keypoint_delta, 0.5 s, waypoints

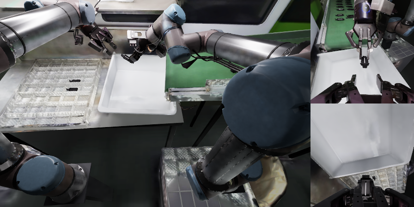R -103 474 611, -62 77 18, -29 0 -96, 21. L -199 448 638, 67 71 -21, -29 0 -96, 50. Camera 749, 3 81 58, 100 -3 0

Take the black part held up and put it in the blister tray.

R498498500494500480506500520 L547515488499499495501499503
